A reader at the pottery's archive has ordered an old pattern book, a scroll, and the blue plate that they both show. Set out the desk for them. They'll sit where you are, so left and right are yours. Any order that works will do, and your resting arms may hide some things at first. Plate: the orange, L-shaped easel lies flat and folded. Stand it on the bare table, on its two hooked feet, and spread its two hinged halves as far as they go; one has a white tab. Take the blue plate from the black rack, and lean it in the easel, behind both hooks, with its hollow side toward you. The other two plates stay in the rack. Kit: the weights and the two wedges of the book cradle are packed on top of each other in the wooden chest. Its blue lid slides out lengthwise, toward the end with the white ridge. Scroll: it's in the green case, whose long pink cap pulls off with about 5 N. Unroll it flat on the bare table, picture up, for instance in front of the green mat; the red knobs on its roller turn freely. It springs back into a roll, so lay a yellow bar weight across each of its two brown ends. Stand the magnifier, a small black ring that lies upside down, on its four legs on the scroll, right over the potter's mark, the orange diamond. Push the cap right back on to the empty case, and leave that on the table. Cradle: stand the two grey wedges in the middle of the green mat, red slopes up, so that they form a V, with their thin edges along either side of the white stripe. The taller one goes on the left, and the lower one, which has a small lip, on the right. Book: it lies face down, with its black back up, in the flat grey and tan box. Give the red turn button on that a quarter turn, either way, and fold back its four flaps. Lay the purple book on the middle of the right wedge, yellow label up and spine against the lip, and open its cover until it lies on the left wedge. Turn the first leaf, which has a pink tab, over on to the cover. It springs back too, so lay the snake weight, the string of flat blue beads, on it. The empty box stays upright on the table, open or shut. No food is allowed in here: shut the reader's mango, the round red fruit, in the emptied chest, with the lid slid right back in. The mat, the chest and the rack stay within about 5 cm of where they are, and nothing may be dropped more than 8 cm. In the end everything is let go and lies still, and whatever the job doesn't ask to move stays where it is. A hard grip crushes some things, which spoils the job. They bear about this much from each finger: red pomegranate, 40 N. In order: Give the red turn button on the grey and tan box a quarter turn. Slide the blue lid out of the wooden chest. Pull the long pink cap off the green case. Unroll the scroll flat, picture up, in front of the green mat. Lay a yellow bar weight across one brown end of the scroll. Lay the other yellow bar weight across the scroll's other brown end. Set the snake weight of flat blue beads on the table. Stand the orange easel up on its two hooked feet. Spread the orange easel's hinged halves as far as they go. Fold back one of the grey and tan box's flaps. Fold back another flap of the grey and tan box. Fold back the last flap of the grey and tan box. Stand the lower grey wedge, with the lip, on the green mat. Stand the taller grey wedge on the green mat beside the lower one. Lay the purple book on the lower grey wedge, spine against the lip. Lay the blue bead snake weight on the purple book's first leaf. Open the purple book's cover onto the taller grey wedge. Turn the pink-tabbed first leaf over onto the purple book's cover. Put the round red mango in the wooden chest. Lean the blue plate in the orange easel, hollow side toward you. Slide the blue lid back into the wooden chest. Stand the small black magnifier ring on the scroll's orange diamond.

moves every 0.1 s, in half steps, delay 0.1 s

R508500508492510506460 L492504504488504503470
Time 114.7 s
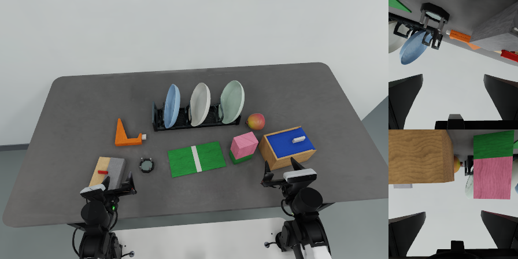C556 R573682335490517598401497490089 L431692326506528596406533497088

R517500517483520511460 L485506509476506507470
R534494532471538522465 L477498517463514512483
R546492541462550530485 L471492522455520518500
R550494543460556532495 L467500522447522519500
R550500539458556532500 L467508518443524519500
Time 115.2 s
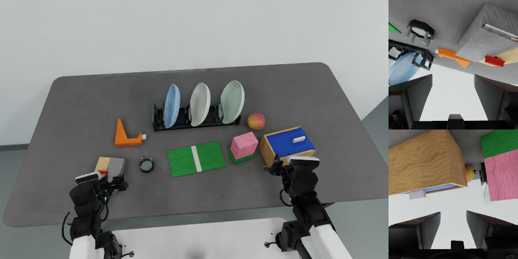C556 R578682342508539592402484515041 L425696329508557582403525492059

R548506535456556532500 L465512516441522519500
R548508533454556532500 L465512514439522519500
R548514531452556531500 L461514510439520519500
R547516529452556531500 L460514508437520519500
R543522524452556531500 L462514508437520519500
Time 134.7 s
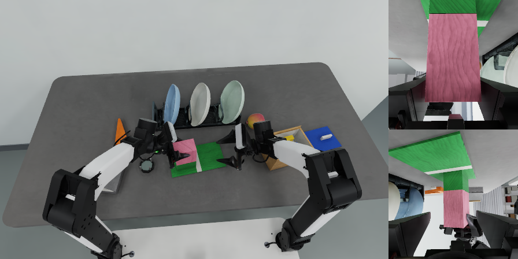C556 R518695350408540505494497400073 L492689349579558520476500597052

R452544505504468508500 L502504494
R460544502502472506500 L500502494
R468536498500476504500 L500502494
R472532496498480504500 L500502494
R480524495498484504500 L500502494
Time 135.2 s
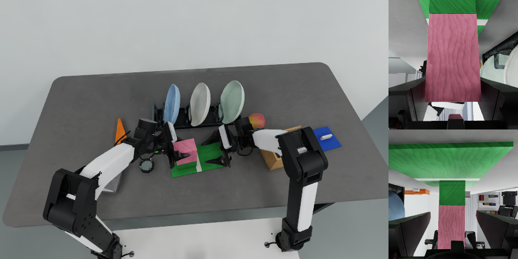C556 R508704352408536486515501401073 L493689350580557520476499597052

R486520495496488502500 L500502494
R494512494496494502500 L500502494
R501508490 L500502494
R502506492 L500502494
R502504494 L500502496
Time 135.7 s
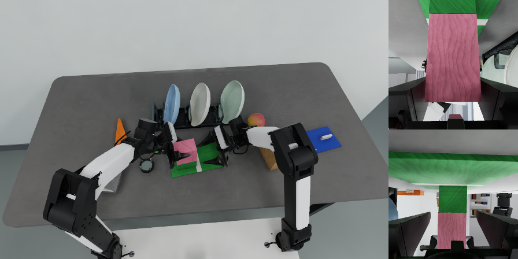C556 R505707353408534479523502403073 L493689350580557520476499597052

R502504494 L500502496
R502504494 L500502496
R502504494 L500502496
R502504496
hold
hold
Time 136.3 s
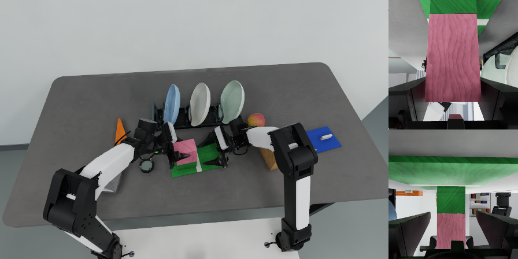C556 R505707352408534478523500403073 L493689349580557519477499597052

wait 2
R492504500
R486506499
R474510501500498500500
R464512500
R462514496
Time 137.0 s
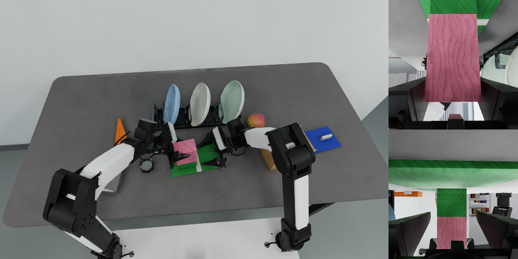C556 R502709352408533477524500403073 L493689349580557519477499597052

R462514496
R462514498
R462514498
R470512498
R476510501
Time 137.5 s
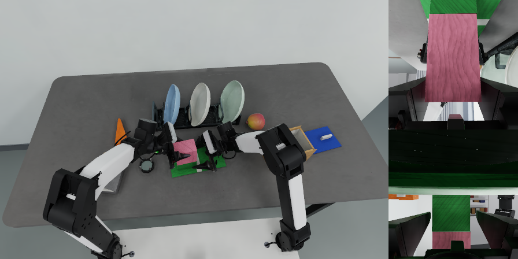C556 R493711349409533476525500403073 L493689349580557519477500597052

R488506505
R494504506
R498502506
R498502506
R498502504
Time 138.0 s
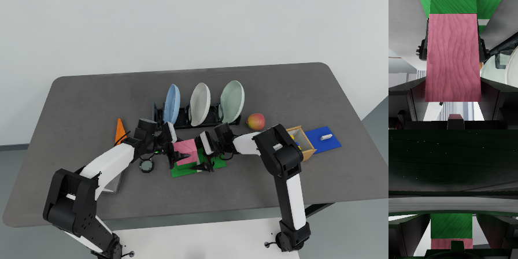C556 R491712349409533476525499403073 L493689349580557519477500597052

R498502506
hold
hold
hold
hold
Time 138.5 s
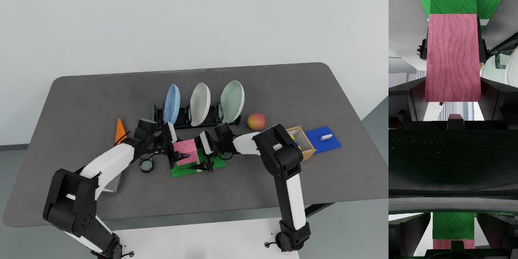C556 R491713350409534477524500403073 L493689349580557519477500597052

R500500500500500500464
R500500500500500500464
R500500500500500500478
R500500500500500500486
R500500500500500500486
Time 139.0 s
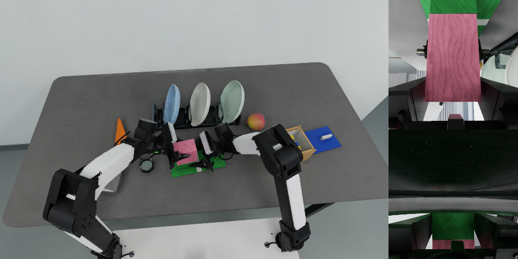C556 R491713349409534477524500403052 L493689349580557519477500597052

R500500500500500500486
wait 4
L500494500
L500490500
L500478500
L500468500
R502500504 L502460502
R506502508 L502450504504502494490
R505506510502504496490 L502428504506502494490
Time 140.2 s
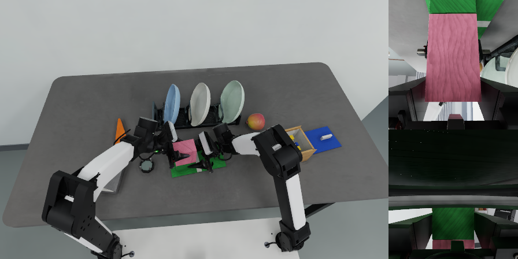C556 R490711348409531474527499404052 L492688348578560518476502597052

R507510510502504494490 L504406502506504492490
R511518511502506492490 L508390500509506488490
R516532509501508488490 L512380501509508484490
R515542511499512484490 L498378498511510483490
R517554513499514480490 L484376497515510479490
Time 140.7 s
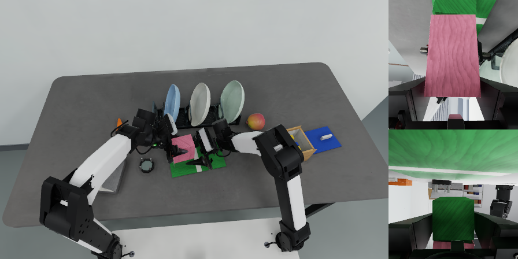C556 R488704348407524471531504405052 L490680348572567517473505596052

R519564517501516476490 L446390499517510475490
R521570519502518472490 L416400503519508473490
R523576519500520470490 L407412511521506475490
R518544507495510484490 L413444509521504487490
L432480504512506497490
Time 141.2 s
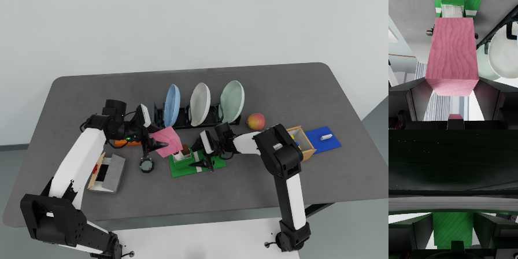C556 R491712350408533477524499403052 L473666347579559517475506597052

R498502496 L440478507514504497490
R498502498 L455474510514504497490
L465476510514504497490
L483478511514504497490
L493480514514502497490
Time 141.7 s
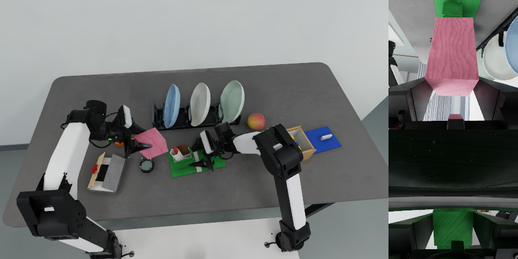C556 R491712350408533477524500403052 L461665346579559515476507597052

L499480516514500497490
L499480516514500497490
L499480516514500497490
L499480516514500497490
L499484512512500499490
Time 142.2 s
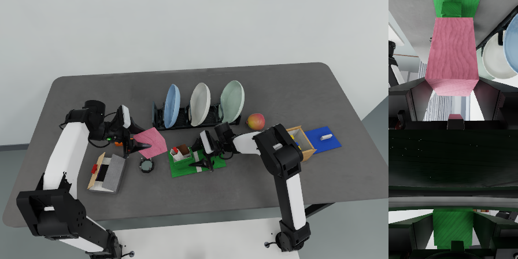C556 R491712350408533477524500403052 L460665346580558516477505597052

L500490508508500498490
L500494504
hold
hold
hold
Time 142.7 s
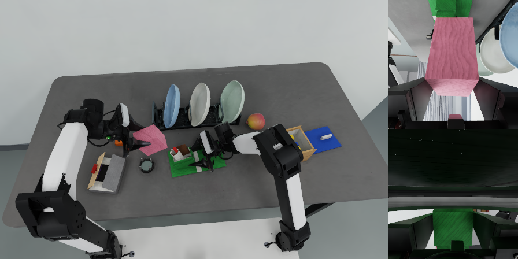C556 R491712350408533477524500403052 L460663347580557518477501597052

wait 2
R500500498500500498522
R500500498500500498522
R500494498500498502516
R500490504
R500490504
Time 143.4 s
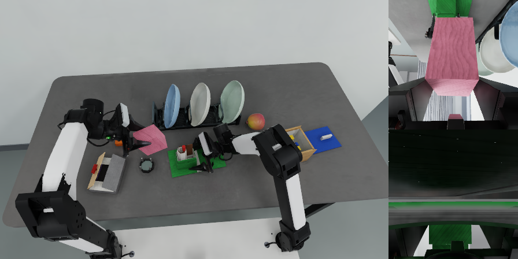C556 R491714349410536477524499403073 L460663347580557519477501597052

R500492500
R500496500
hold
hold
R512494503
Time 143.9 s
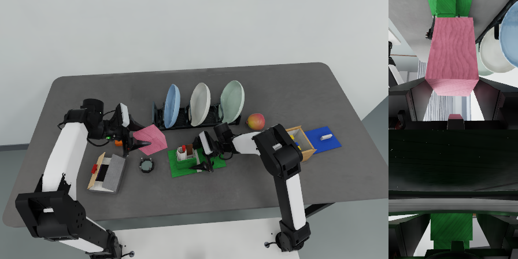C556 R491713349409535477525499403073 L460663347580557519477501597052

R522490505500500502500
R540484510
R551480511
R554478505498504500500
R550478499498510500500
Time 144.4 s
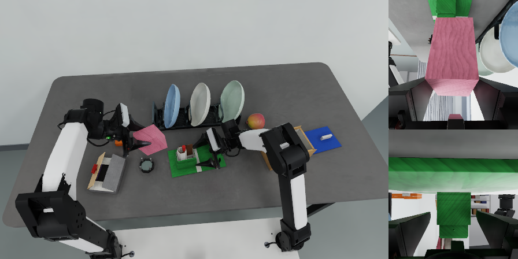C556 R499710352408534478523500403073 L460663347580557519477501597052

R529478486500522502500
R515478479502532502500
R505474482504544502500
R505468484504552504500
R505462480504564506500
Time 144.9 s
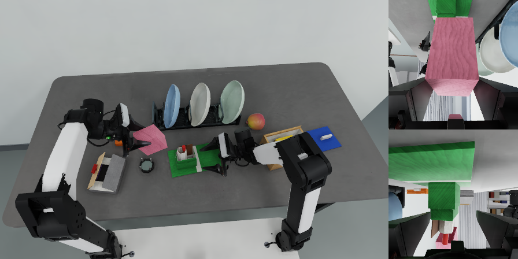C556 R505705346406533499501501400073 L460663347580557519477501597052

R507456478504572506500
R501454484504576508500
R497458490503576510500
R490468499501574510500
R484474507501572510500
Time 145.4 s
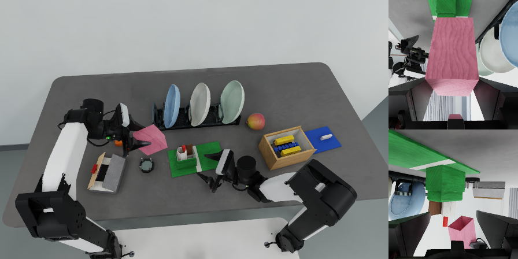C556 R504697337416529547452504412073 L460663347580557519477501597052

R475482513502572508500
R467486514504572508500
R461490514504576508500
R461494514502580508500
R473496511502568506500
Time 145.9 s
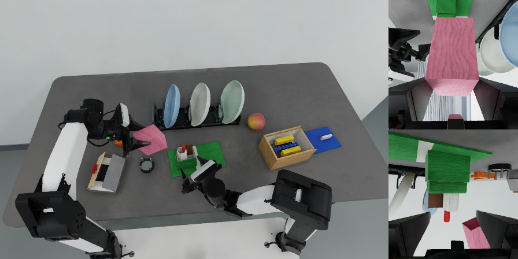C556 R492693338450523583415502448073 L460663347580557519477501597052

R488500507502556504500
R502502506502534502500
R510504503500516500500
R512502503500508500500
R508500502502506500500
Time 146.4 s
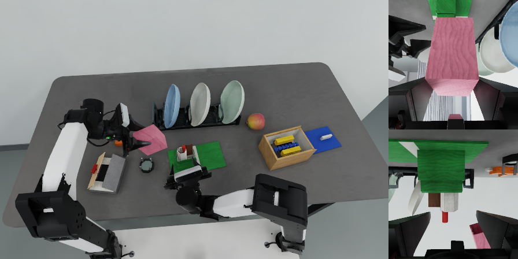C556 R487693339474522594404500473073 L460663347580557519477501597052

R508498502502506500500
R508498502
R506498500
R502500500
hold
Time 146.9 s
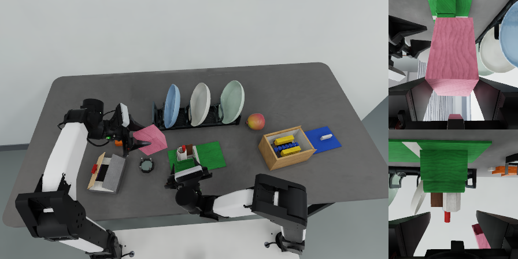C556 R488693339476522595403500475074 L460663347580557519477501597052

hold
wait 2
R499502516494498500500
R498502534488496499500
R494504544490496501500
R488508541
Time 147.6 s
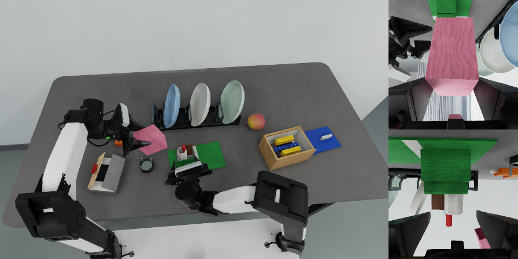C556 R488693343476525594403500476074 L460663347580557519477501597052

R486512539
R486510541
R489502525
R493500510
R494498502
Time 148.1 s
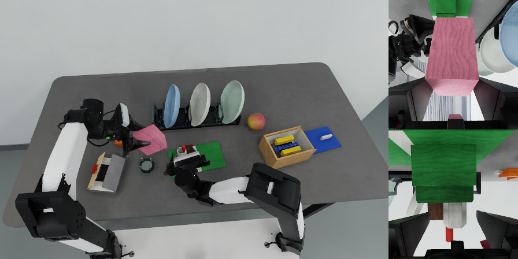C556 R486695351476527593403498475074 L460663347580557519477501597052

R496498502
hold
hold
hold
hold
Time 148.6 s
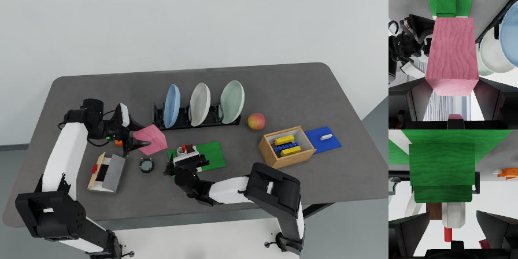C556 R486695351475527593403498475074 L460663347580557519477501597052

hold
R500500500500500500460
R500500500500500500460
R500500500500500500469
R500500500500500500488
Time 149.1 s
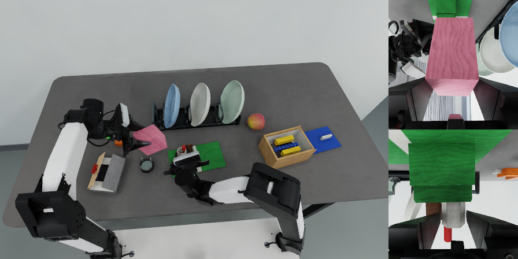C556 R486695351475527593403498474038 L460663347580557519477501597052

R500500500500500500493
R500500500500500500493
R500500500500500500493
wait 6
R500496498
R502492498
R502484498
R500478500
R500466500
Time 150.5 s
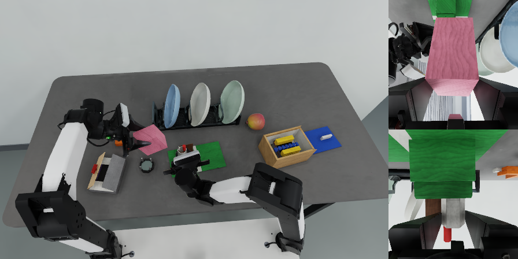C556 R486693351475526593403498474036 L460663347580557519477501597052

R500454498
R500446498
R502448498
R502448498
R502448498
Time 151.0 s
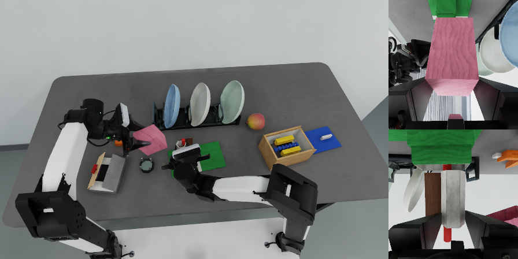C556 R486682352475526593403498474036 L460663347580557519477501597052

R502458498
R502470498
R500486498
R500492498
hold
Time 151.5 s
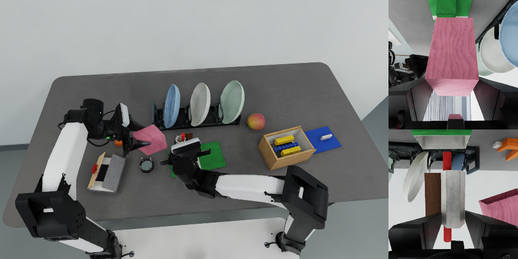C556 R486674352475527593403498474036 L460663347580557519477501597052

hold
R500496498
R500496498
hold
hold
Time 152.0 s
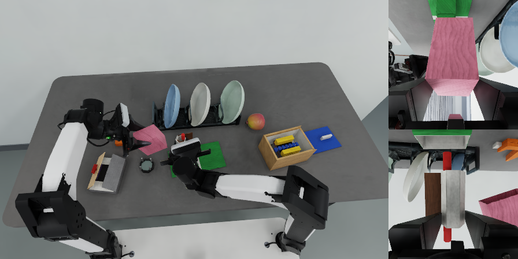C556 R486674351475527593403498474036 L460663347580557519477501597052

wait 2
R502498498498502500490
R504498494494500498490
R509496488490500497490
R511496485486500497490
R526500463468500494490
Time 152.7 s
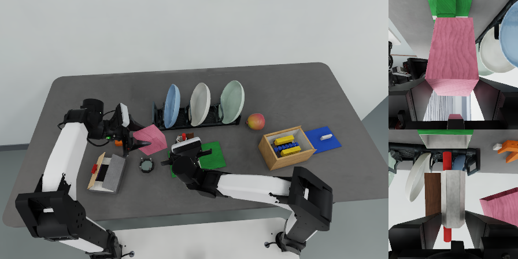C556 R487673350476530592403499475036 L460663347580557519477501597052

R543506444452502491490
R560520435439502487490
R568538434431502482490
R571564450427504482490
R572578464427504482490
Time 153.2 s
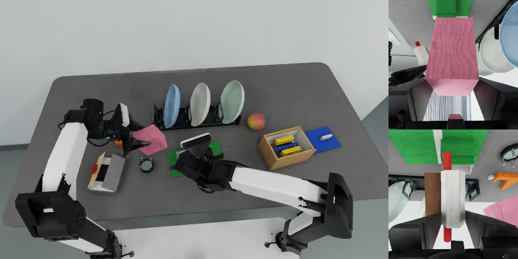C556 R498674338480566572403497476036 L460663347580557519477501597052

R570588474427504482490
R565588476429502484490
R561588475429502484490
R559586475429500484490
R549578477435500486490
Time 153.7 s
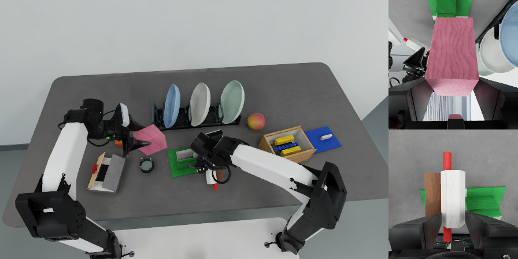C556 R513693334493597525402497482036 L460663347580557519477501597052

R539570476443498489490
R523558479452498491490
R517552483458498492490
R513538485468500494490
R513528487476500495490
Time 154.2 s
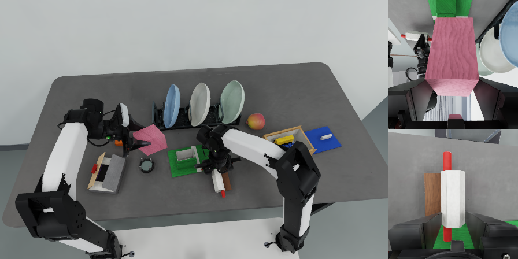C556 R520709331500599486401498484036 L460663347580557519477501597052

R509512488486500497490
R507506490492500498490
R504502492494500498490
R504502492
R504502492
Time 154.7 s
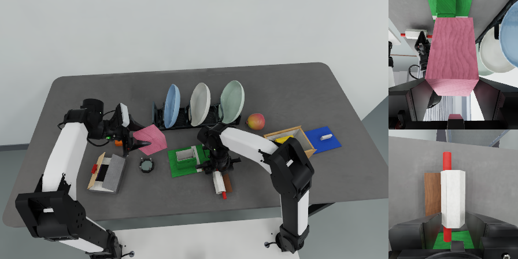C556 R521711331501598480401498484036 L460663347580557519477501597052

R504502494
R504502496
hold
hold
hold
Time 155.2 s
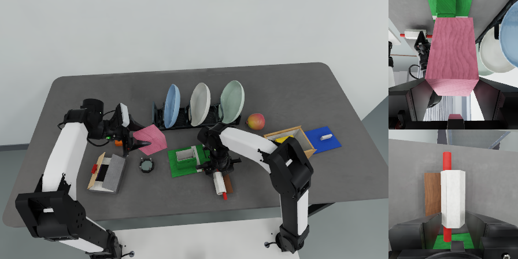C556 R521711330502598478401499484036 L460663347580557519477501597052

hold
R500514500500502502490
R502528500
R500528502
R498520504
R498510502
R498504500
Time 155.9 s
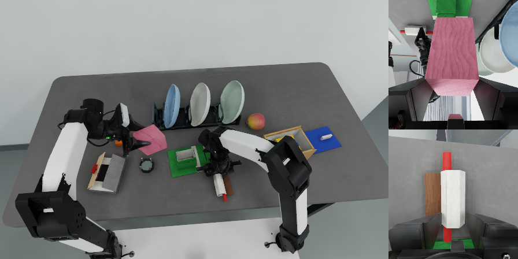C556 R522716329502597477401498485036 L460663347580557519477501597052

R498502502
hold
hold
R498500502502500500514
R498500502500500500511
R500500500500500500506
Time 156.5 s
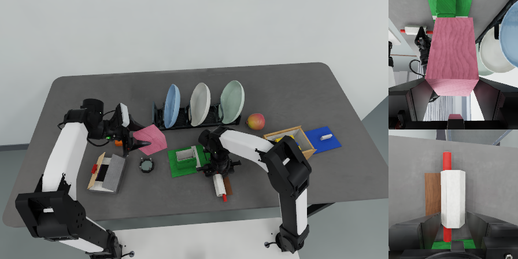C556 R522716330501597478401498485042 L460663347580557519477501597052

hold
R502488502
R500474504
R508450506500506498500
R518432507500512498500
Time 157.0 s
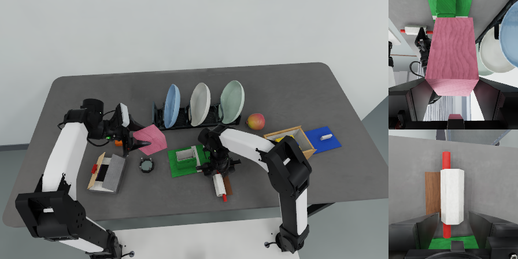C556 R521713330501597478401498485046 L460663347580557519477501597052

R542416504502532496500
R560408499504548492500
R580418510504558492500
R589434521507558490500
R598452535507558490500
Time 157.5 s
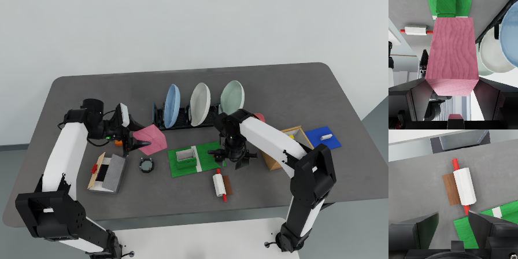C556 R533694333497598482401499515046 L460663347580557519477501597052

R600458541507558490500
R604464544507558490500 L540514504497502512490
R604466542507556490500 L580526506493502524490
R606482538506556492500 L604536510490502530490
R608494534506556492500 L599538513490498532490
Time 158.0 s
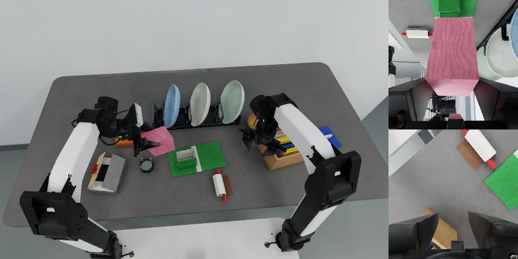C556 R557685344495599489419502559046 L471666347576564514481501598052

R610510532508556492500 L589542517490496532490
R610520532509556490500 L581542514490496532490
R601522530509552490500 L549538513495496520490
R589520525506546492500 L522534507497496510490
R573516520506538494500 L507532510502496504490
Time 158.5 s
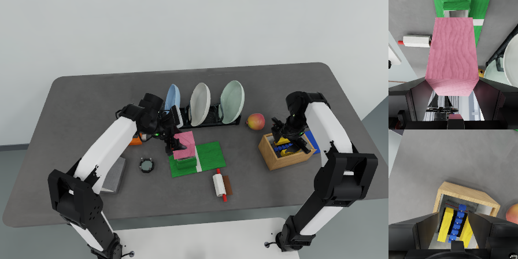C556 R582688351497600496452502588046 L490674349562578509482504598052

R563514517504532494500 L508538506
R547510515504524494500 L506532506
R538508510502520496500 L504524506
R522502507502512496500 L502516506
R512500503500506496500 L502512504
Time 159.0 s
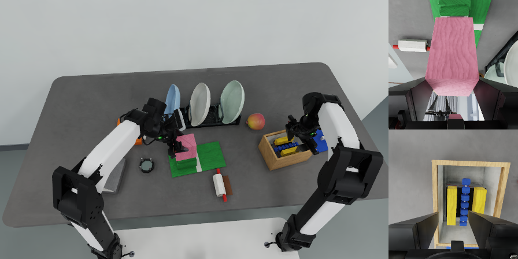C556 R594691354498600499471500596046 L491679349561579509481503598052

R504500502 L500508504
R504500500 L500508502
R504500500 L498508502
R504500500 L498508502
L498506502
